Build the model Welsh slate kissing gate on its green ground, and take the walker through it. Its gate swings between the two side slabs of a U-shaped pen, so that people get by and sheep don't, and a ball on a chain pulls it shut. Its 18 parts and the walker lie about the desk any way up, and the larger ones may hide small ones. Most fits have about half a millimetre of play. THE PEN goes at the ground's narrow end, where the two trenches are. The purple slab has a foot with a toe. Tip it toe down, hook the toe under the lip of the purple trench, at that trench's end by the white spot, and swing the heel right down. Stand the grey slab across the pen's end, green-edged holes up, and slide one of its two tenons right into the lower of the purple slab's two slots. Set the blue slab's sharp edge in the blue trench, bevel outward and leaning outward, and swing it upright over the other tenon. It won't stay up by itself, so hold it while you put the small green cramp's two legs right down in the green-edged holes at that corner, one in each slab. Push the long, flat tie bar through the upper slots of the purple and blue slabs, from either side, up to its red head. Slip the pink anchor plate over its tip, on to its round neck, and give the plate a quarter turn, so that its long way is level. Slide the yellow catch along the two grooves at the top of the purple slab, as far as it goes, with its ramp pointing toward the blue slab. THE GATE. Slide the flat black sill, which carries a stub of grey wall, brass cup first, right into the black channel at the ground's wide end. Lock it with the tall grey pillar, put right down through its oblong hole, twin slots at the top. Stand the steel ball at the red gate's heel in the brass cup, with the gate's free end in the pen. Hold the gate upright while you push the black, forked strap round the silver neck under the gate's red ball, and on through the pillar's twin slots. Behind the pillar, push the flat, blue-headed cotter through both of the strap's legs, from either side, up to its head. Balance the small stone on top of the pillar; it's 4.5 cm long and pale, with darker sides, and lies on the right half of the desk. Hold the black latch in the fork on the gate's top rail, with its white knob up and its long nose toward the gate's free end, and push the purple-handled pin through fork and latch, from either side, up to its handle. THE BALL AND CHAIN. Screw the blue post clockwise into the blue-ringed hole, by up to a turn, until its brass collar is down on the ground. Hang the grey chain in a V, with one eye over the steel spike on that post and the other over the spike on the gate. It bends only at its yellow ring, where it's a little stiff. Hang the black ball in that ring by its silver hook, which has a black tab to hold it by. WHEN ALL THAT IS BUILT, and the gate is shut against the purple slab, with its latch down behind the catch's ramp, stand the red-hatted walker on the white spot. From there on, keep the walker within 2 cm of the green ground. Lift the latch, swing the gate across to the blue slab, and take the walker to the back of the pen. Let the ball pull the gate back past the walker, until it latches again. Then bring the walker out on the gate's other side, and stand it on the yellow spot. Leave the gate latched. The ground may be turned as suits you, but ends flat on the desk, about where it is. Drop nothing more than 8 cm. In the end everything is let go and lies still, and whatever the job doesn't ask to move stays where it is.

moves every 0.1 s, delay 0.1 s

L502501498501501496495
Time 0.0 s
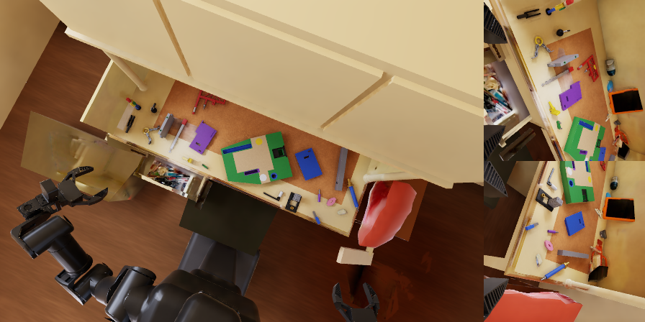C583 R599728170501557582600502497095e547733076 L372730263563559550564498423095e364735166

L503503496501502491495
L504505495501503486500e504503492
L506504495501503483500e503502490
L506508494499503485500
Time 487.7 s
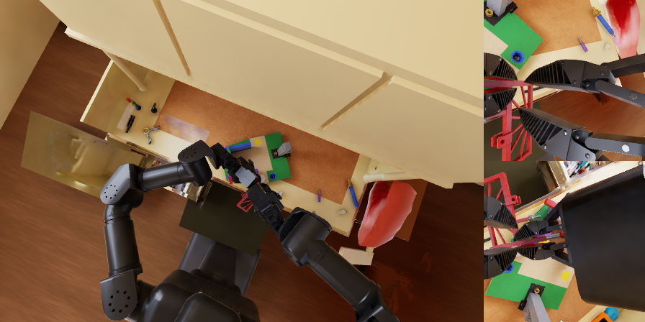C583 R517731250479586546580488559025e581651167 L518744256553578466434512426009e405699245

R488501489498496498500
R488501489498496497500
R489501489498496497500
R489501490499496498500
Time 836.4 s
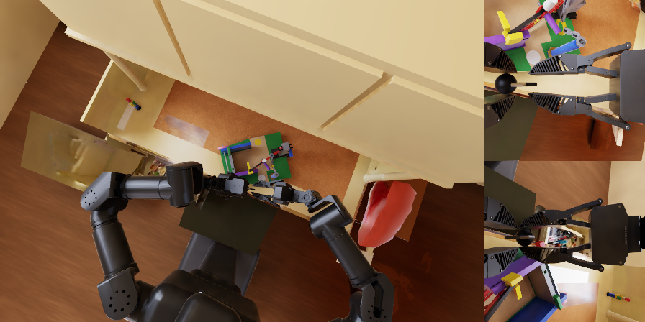C583 R514744249421560513517502598019e591682164 L506748251559580491485500401027e393697242

R500500499500500500485
R500500499500500500495
R500500499500500500495
R500500500500500500495
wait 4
L500500500500500500514
L500500500500500500512
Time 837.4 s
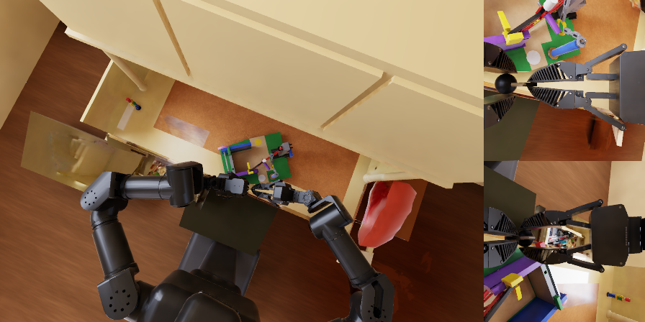C583 R513744249421560513517502598005e591682164 L506748251559580491485500401028e393697242

L500500500500500500510
hold
hold
hold
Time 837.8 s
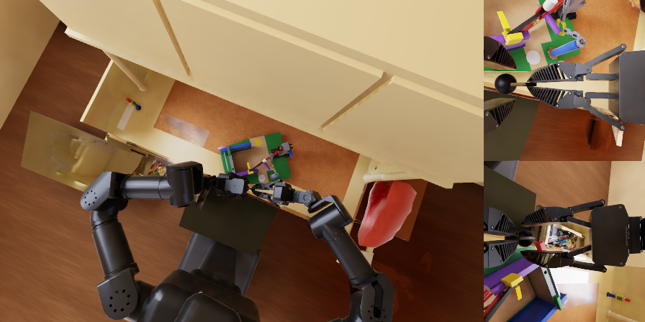C583 R513744249421560512517502598005e591682164 L506748251559580491485500401038e393697242

hold
L496495500
L493491501
L494492502
L494492502
L492490502
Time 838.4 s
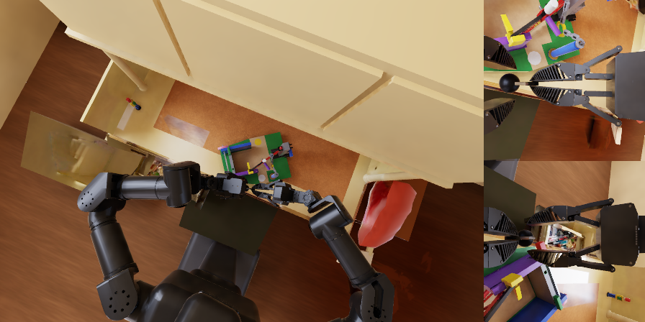C583 R513744249421560512517502598005e591682164 L505745251559580491485500401038e391696242

L491488503
L493491502
L492491502
L491490502
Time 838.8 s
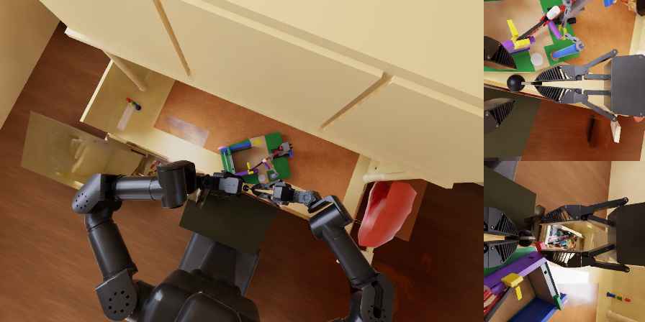C583 R513744249421560512517502598005e591682164 L502741251559580491485500401038e389694241

L494492502
L498497501
hold
hold
